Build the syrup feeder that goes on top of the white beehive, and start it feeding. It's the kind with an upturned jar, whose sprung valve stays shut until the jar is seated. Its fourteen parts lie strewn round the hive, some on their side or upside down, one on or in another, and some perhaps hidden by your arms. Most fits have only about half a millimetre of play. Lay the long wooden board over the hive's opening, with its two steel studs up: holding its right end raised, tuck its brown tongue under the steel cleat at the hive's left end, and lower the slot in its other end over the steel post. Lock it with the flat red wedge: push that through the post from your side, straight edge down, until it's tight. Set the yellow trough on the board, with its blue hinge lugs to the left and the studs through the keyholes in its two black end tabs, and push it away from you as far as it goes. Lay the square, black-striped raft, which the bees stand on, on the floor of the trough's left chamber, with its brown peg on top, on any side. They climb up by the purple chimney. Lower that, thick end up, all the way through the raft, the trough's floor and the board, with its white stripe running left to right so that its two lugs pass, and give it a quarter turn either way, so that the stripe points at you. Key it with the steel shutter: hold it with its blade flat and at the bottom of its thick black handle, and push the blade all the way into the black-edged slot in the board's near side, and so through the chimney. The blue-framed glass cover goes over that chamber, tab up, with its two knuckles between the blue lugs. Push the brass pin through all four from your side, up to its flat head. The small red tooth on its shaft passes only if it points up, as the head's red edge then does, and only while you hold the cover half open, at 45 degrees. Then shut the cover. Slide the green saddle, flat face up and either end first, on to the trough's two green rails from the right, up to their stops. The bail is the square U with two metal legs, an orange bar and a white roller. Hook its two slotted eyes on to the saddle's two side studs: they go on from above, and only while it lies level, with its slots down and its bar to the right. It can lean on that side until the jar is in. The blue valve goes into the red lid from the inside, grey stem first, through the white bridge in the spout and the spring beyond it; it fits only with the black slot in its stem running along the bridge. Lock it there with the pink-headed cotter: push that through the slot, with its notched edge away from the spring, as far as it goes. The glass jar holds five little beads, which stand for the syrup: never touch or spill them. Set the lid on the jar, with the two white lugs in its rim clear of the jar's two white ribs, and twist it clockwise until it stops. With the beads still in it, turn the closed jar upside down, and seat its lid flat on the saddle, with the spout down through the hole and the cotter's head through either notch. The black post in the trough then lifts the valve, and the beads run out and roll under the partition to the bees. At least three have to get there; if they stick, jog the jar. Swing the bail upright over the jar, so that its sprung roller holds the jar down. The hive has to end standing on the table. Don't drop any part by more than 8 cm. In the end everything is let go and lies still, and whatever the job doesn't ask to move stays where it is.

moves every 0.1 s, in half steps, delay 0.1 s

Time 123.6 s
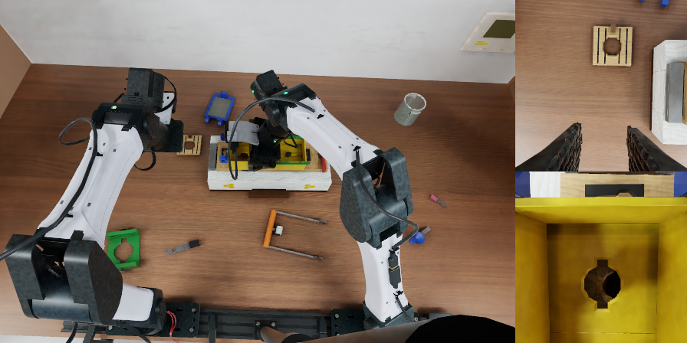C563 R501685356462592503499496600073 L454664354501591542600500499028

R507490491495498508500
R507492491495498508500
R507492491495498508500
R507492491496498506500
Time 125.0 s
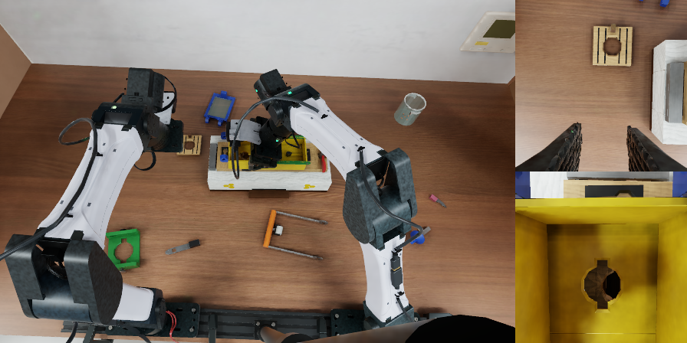C563 R501684356460591503499497600073 L454664354501591542600500499028

R509492491496498506490
R507492491496498506490
R507492491496498506490
R507492491496498506490
R507486491496498506490
R507480491496498506490
R509478491494500504490
R509476491492500501490
R510476493492502499490
R506474502496502498490
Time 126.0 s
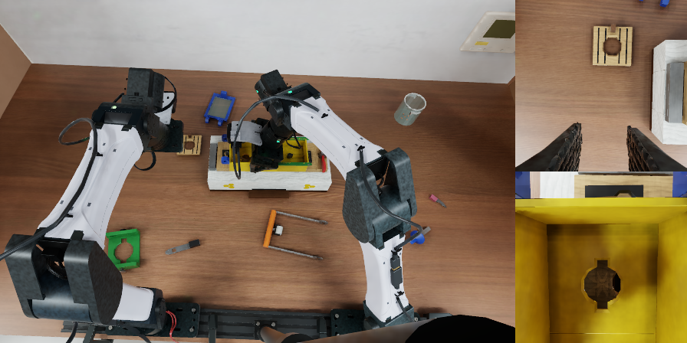C563 R502684354460592499498500600073 L454664354501591542600500499028

R504474504
R504476506500504500490
R502478506
R503480508
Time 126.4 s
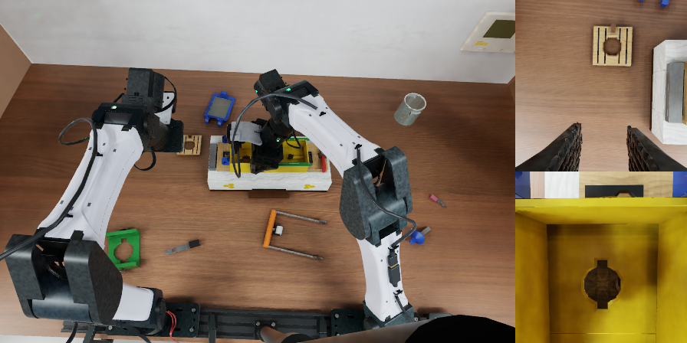C563 R503685353462592496498504600073 L454664354501591542600500499028

R502484506
R502486506
R504490504
R504492504
R504492502
R504492502
R504492502
R504492502
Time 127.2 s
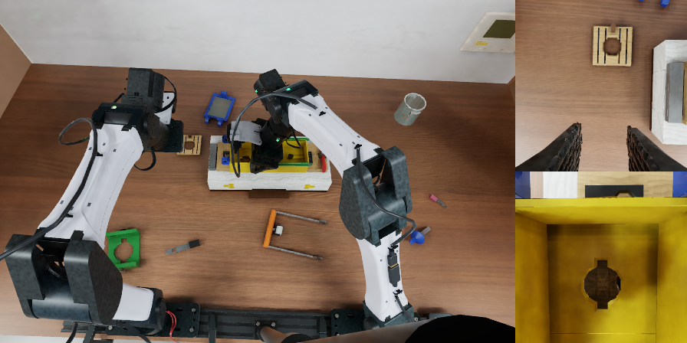C563 R503685354462592496498504600073 L454664354501591542600500499028

R504492502
R504494502
R504494502
R504494500
R504494500
R504494500
R504494500
R504494500
R504494500
R504488502502502498490
R502482504504502496490
